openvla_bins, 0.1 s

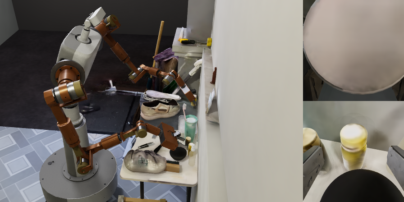R 179 235 1792, 84 39 37, 10 56 -82, 50. L 287 -3 2209, 51 62 59, 27 54 -80, 34. Camera 1300, 0 -83 -56

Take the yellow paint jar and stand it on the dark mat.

134 130 130 128 128 128 149 128 130 129 128 128 128 0
